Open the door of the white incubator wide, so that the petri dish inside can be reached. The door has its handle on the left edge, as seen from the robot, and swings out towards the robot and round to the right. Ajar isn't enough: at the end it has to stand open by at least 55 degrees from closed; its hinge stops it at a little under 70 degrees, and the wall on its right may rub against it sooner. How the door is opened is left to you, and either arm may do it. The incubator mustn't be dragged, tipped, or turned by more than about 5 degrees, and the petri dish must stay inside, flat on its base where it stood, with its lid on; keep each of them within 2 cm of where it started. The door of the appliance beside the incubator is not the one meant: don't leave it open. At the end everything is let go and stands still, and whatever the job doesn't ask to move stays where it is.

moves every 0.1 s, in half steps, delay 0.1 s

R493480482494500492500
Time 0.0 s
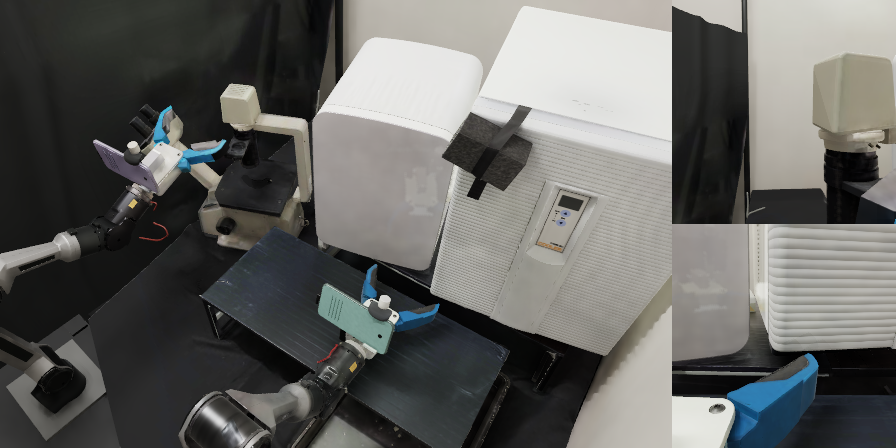C547 R538709409563501577577496437136 L427664489555464575581501442135

R486460465489502487500
R481424443481504475492
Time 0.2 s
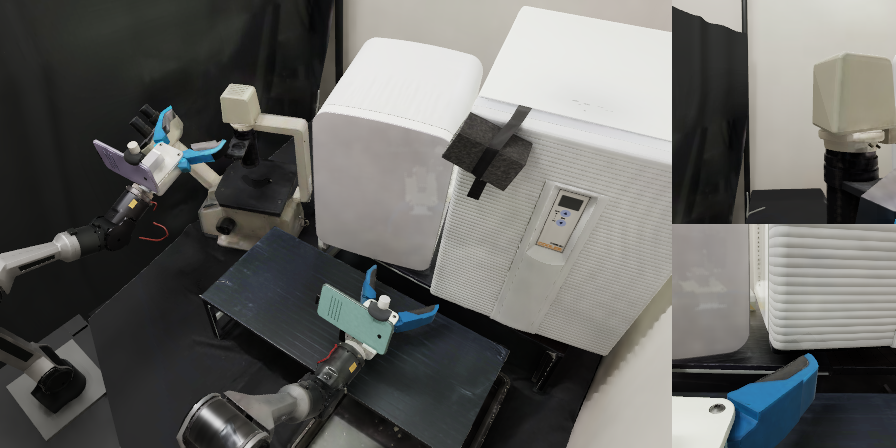C547 R538709408563502577577495437136 L427664489555464575581501442135

R482394431476506465492
R488370425470508460488
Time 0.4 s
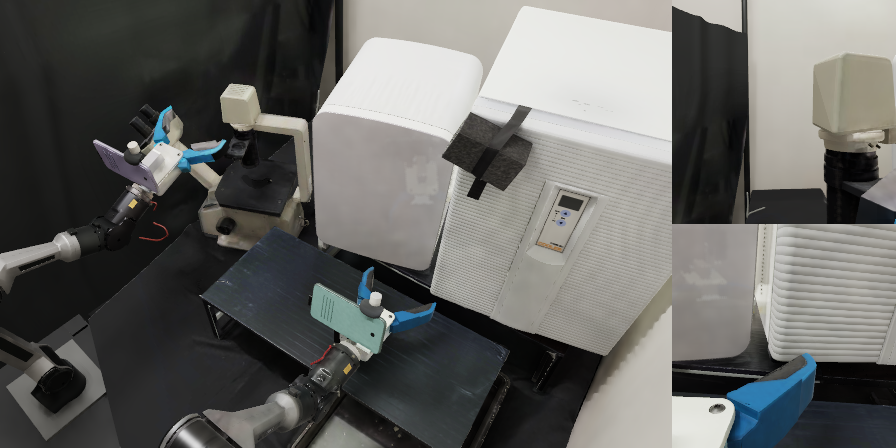C547 R536705405563502577577489437132 L427664489555464575581501442135

R494358422468508458492
R498344426465510456489
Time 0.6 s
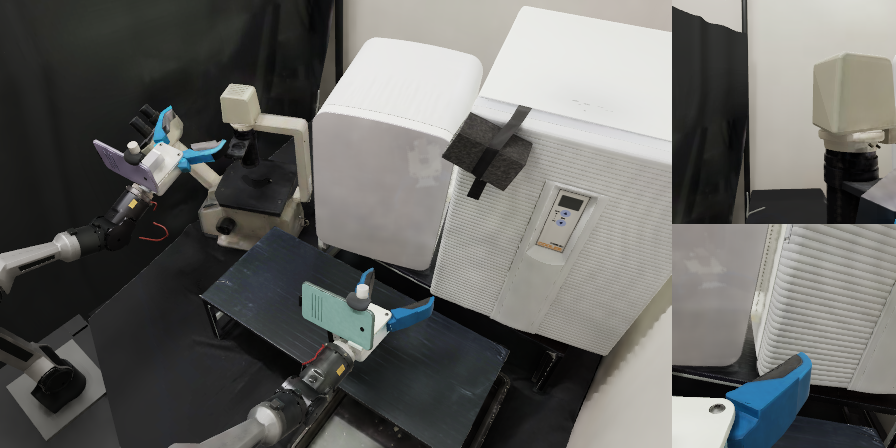C547 R534693398565502576573471439123 L427664489555464575581501442135

R500338428465510456491
R500338436461508452488
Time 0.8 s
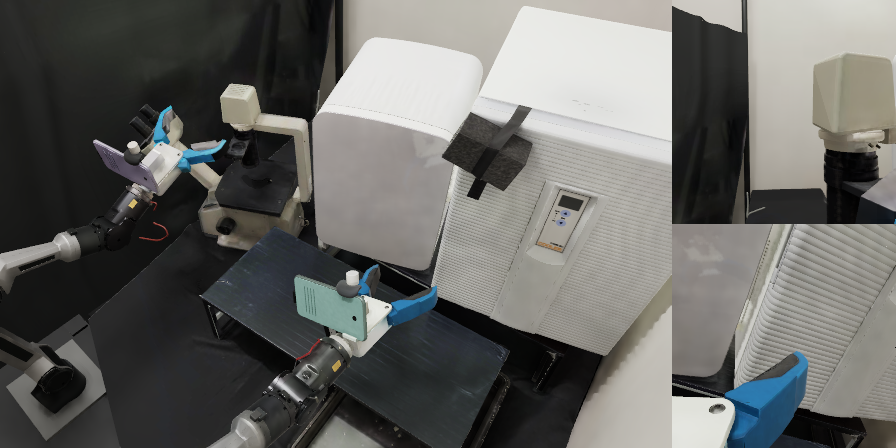C547 R534681392566501575568457441115 L427664489555464575581501442135

R503338440461510456492
R503336444461510454489
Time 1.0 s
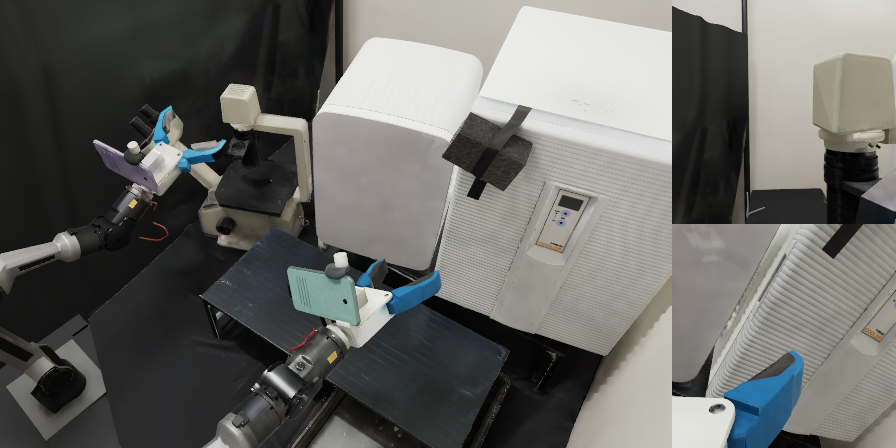C547 R534668388567500574561443445108 L427664489555464575581501442135

R505334446459510454491
R505332452459508454488
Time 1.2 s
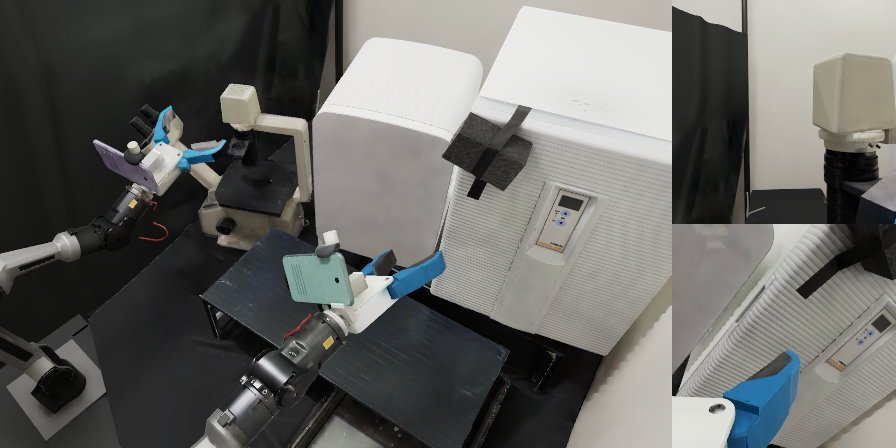C547 R534658386568500573555434449102 L427664489555464575581501442135

R508334461459506454491
R507354478460504460500
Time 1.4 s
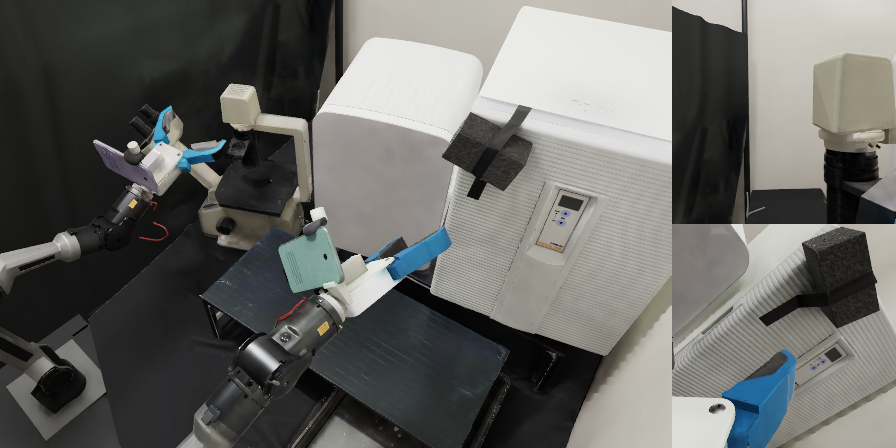C547 R535638381570498572541419458093 L427664489555464575581501442135

R509368485462504464500
R510394491468504470500
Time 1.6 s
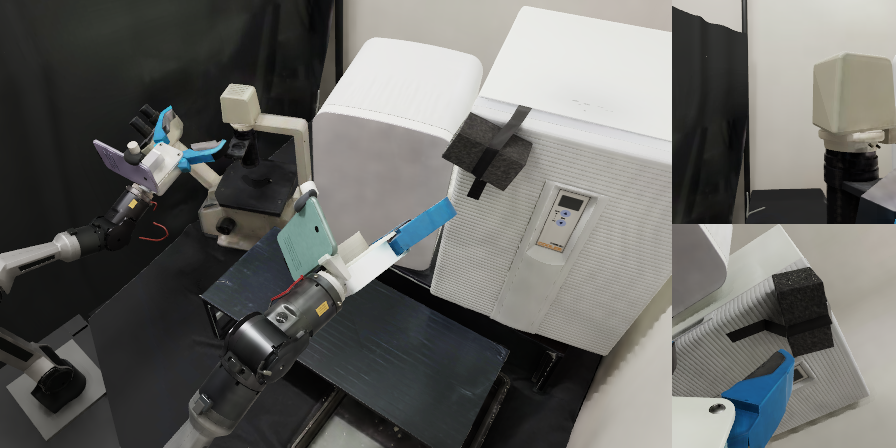C547 R535625380569497572531411466090 L427664489555464575581501442135

R510412491472504473500
R510438493479504481500
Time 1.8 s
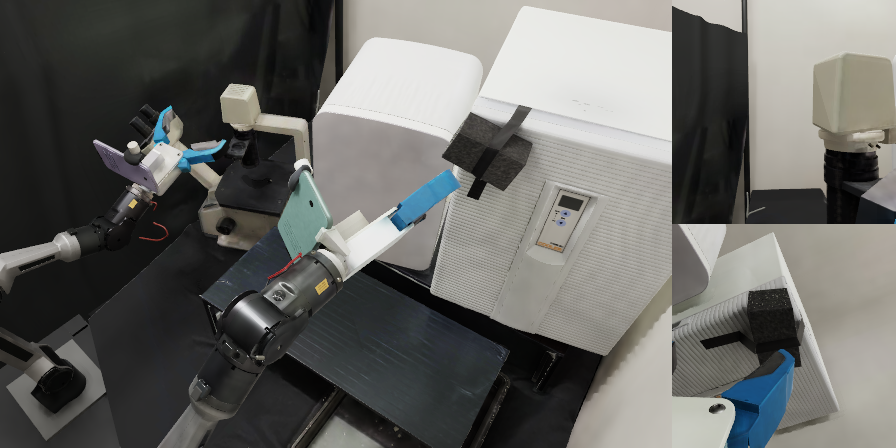C547 R536616380569497572524407473090 L427664489555464575581501442135

R508456494483504485500
R506476494489504491500
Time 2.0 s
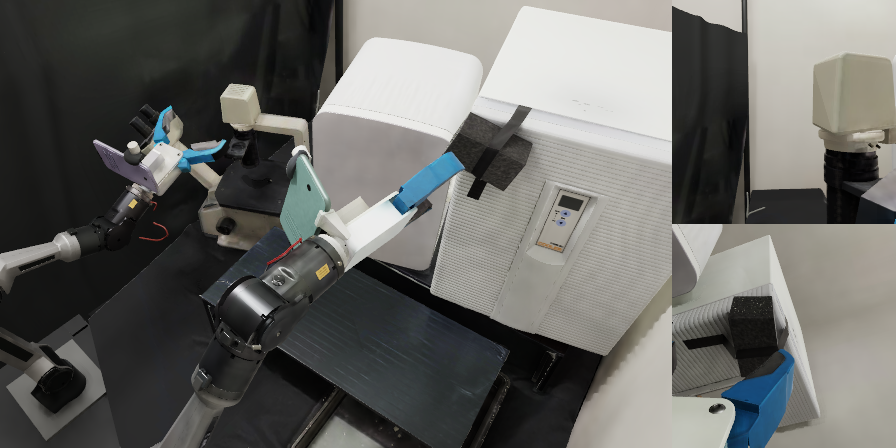C547 R536612380569497572520405477090 L427664489555464575581501442135

R504488494494502494500
R502492496
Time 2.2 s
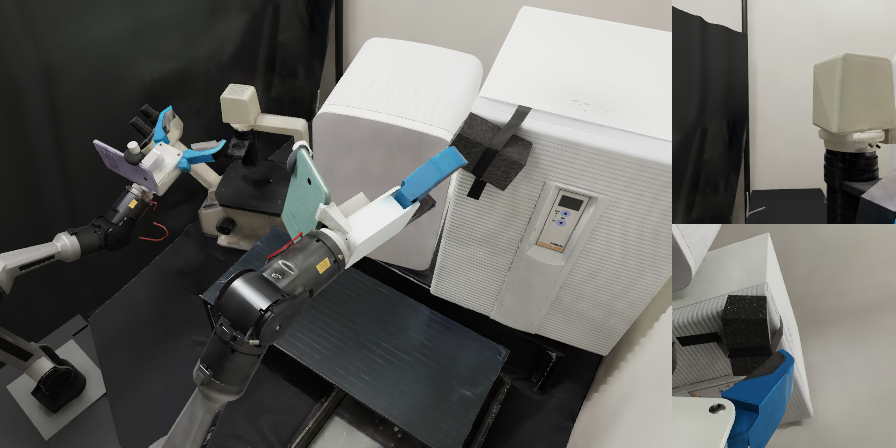C547 R537610380570498572518404480090 L427664489555464575581501442135

R502492496
R500490496
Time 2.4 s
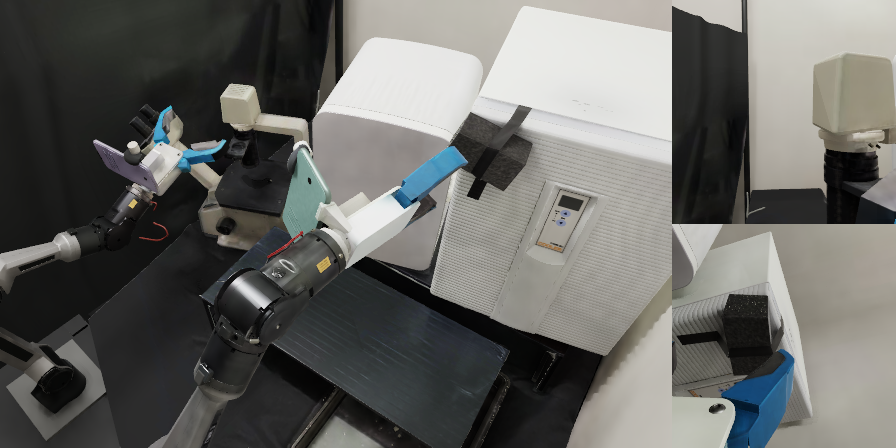C547 R537610380570499572517403481090 L427664489555464575581501442135

R500490496
R500490496
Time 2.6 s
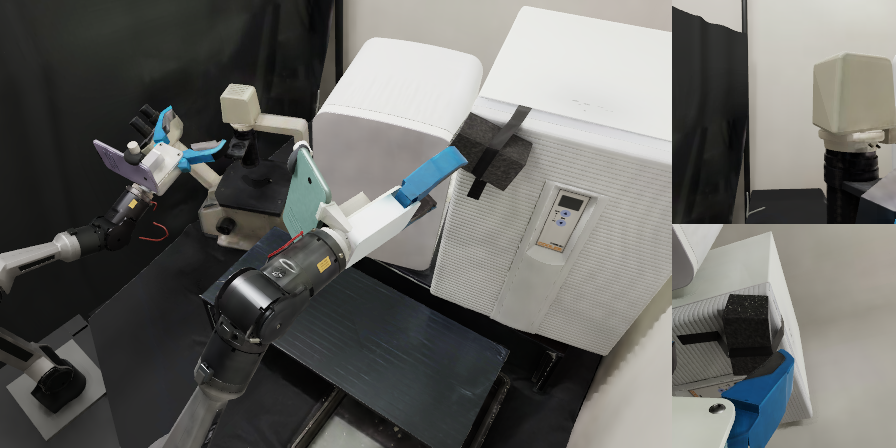C547 R537610380570499572517403482090 L427664489555464575581501442135

R500490496
R500490496
R500490496
R500490496
R500492496
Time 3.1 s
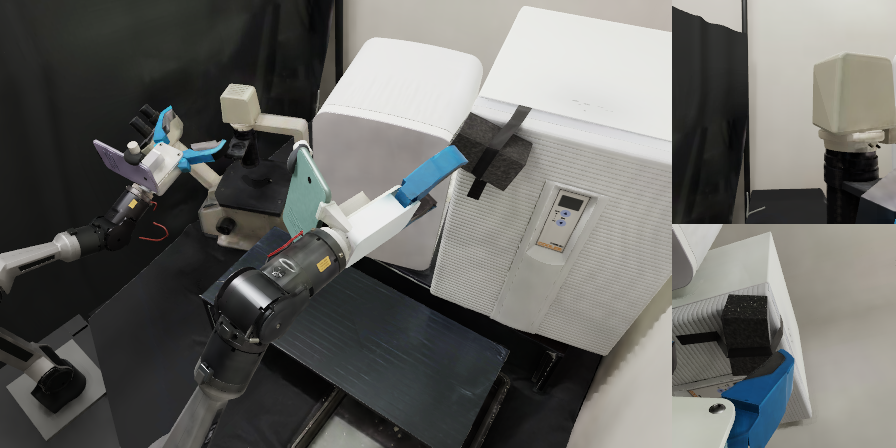C547 R537609380570499572517403482090 L427664489555464575581501442135

R500496496
hold
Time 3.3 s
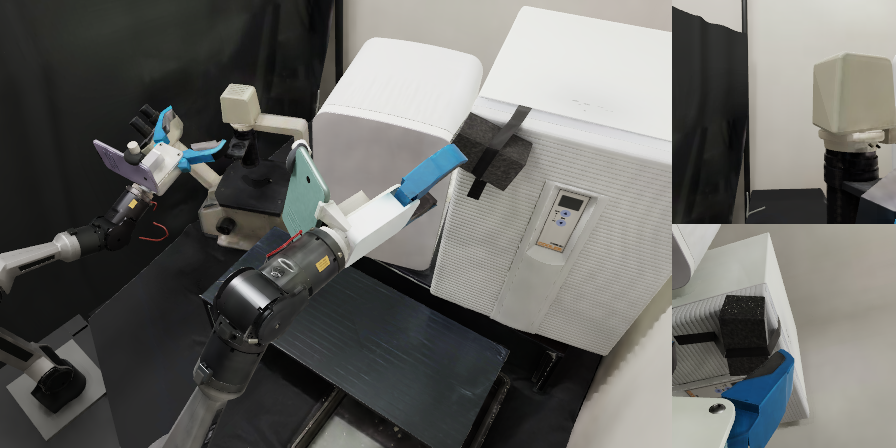C547 R537609379570498572516403481090 L427664489555464575581501442135

hold
hold
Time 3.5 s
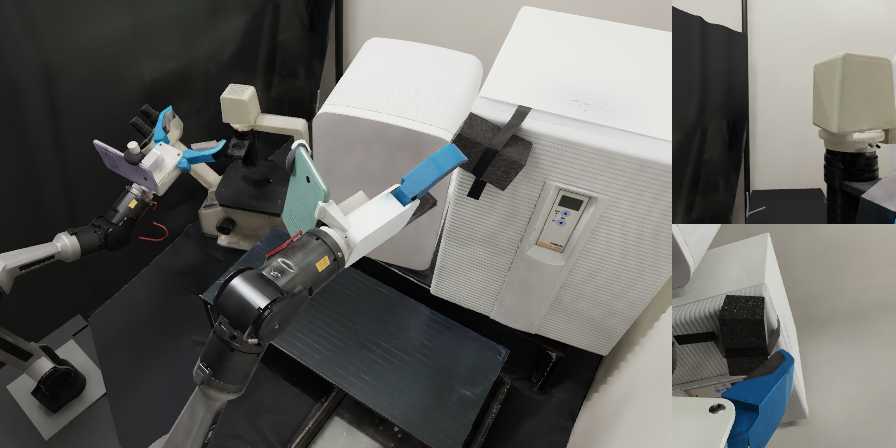C547 R537609379570498572516403482090 L427664489555464575581501442135

R513496521502498500500
R525492547
R534490568502494498500
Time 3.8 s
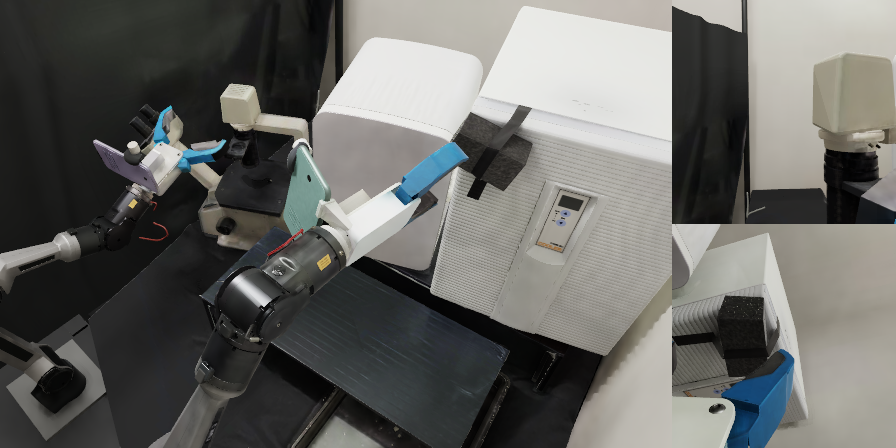C547 R537608380570498572516403482090 L427664489555464575581501442135

R534490578502494498500
R530488568504494498495
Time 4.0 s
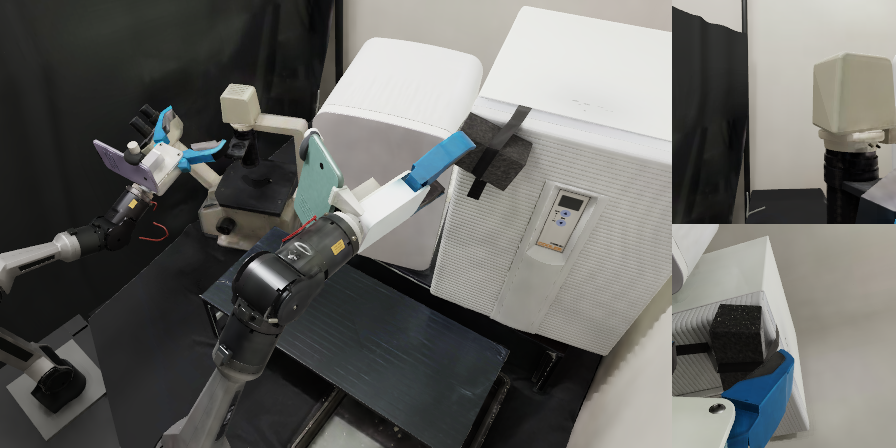C547 R541608387569498573516403482090 L427664489555464575581501442135

R521484557504494498495
R512486535504496498494
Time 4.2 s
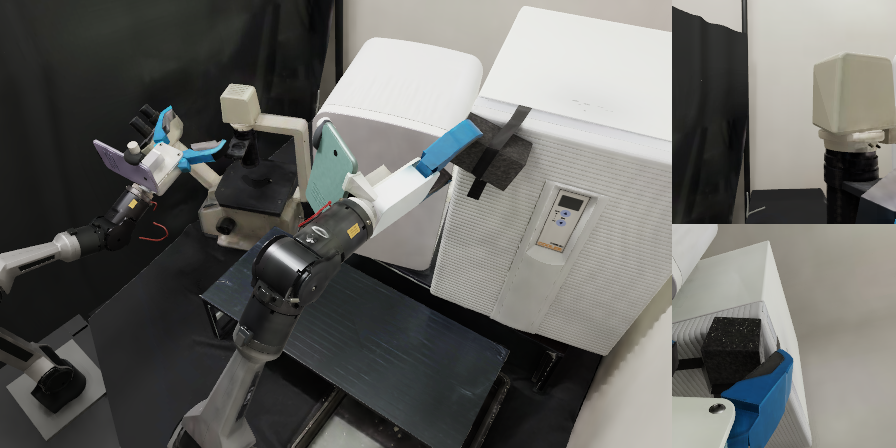C547 R544608392568498573517403482088 L427664489555464575581501442135

R503490522502498500494
R497494512502498500494
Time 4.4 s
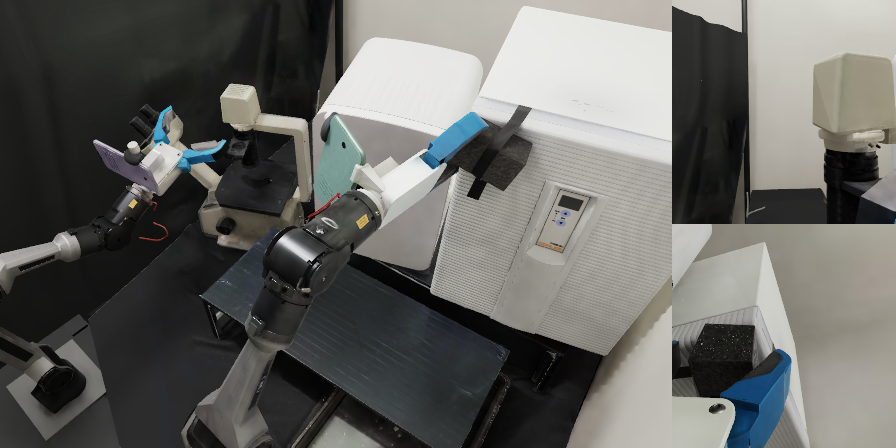C547 R546607395567497574516403481083 L427664489555464575581501442135

R494496508502498500494
R496498504502498500494
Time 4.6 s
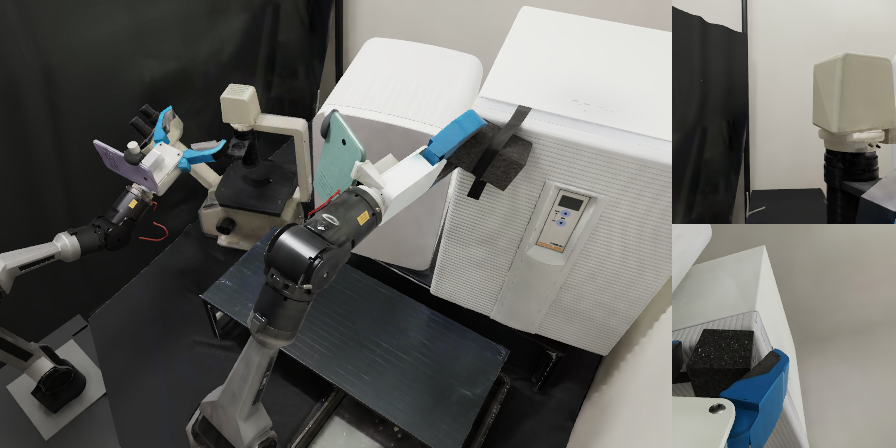C547 R546607396567497574516403481079 L427664489555464575581501442135

R496498504502498500494
R496498504500498500494
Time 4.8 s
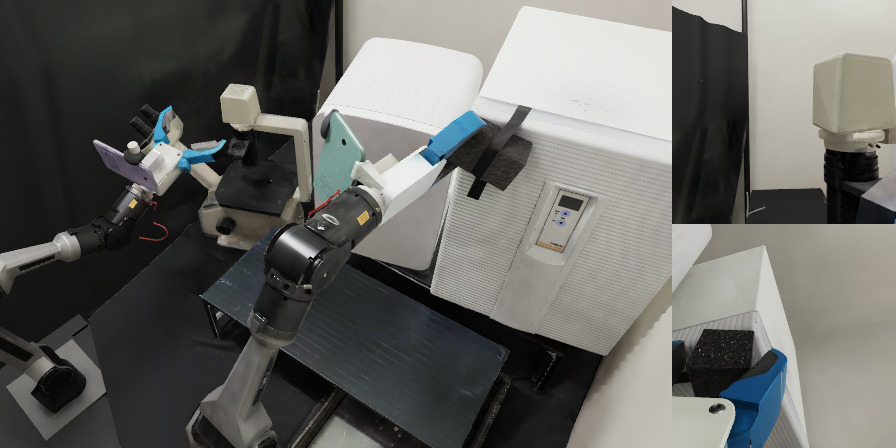C547 R546607396567497574516403481075 L427664489555464575581501442135

R494496504502498500494
R494496504502498500494
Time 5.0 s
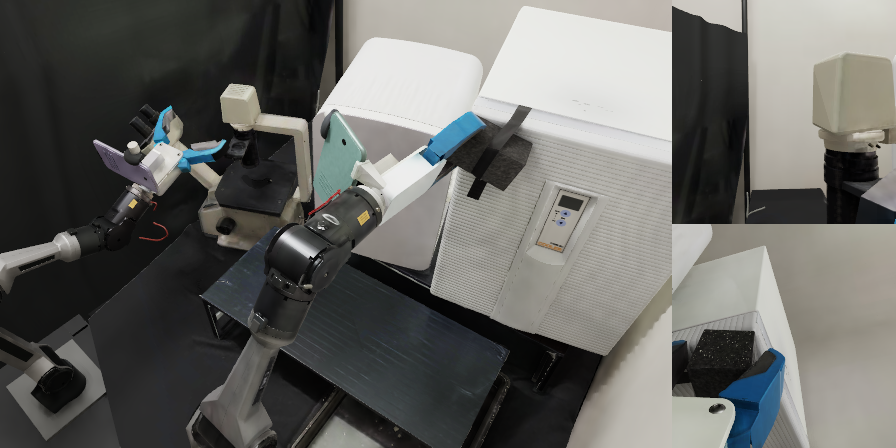C547 R546607396567497574516403481072 L427664489555464575581501442135

R494498504502500500494
R494498502502500500494
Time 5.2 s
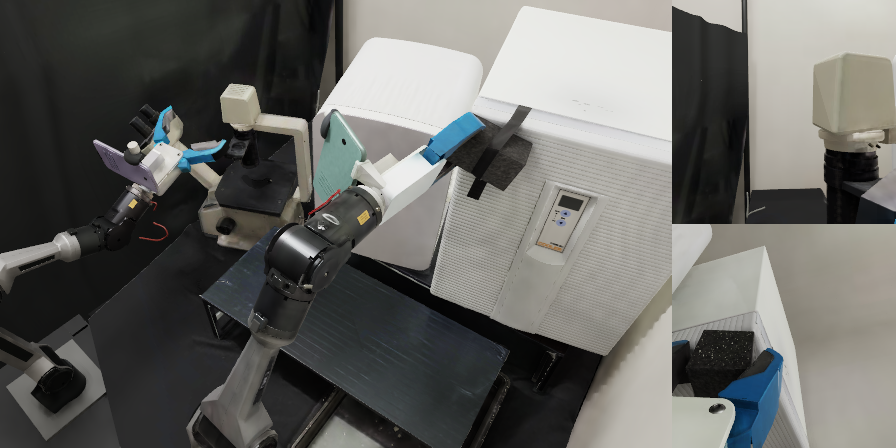C547 R546607396567497574516403481066 L427664489555464575581501442135

R496498502502498500494
R498494500502500500494
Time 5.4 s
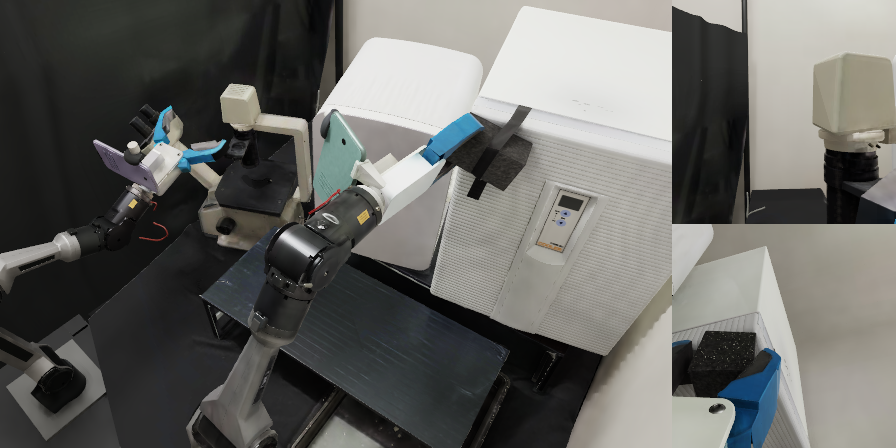C547 R546607397567497574516403482062 L427664489555464575581501442135

R494496500500498500494
R494498500500500500494
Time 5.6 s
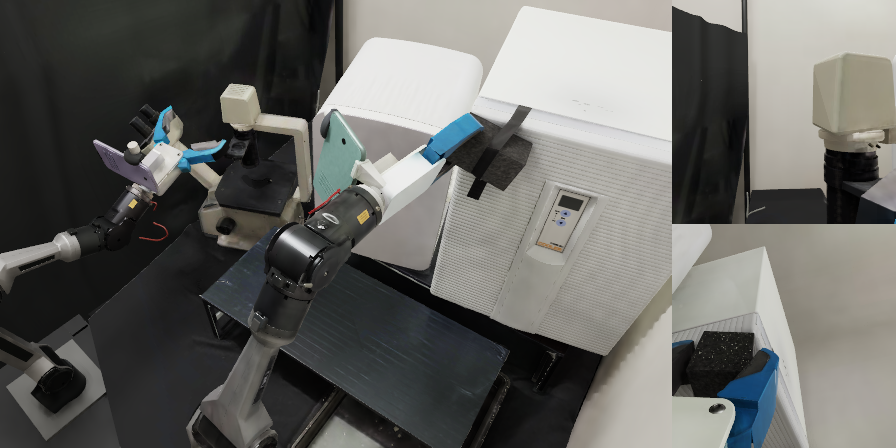C547 R546607397567496574516403481058 L427664489555464575581501442135

R494500502500498500494
R498500502502500500494
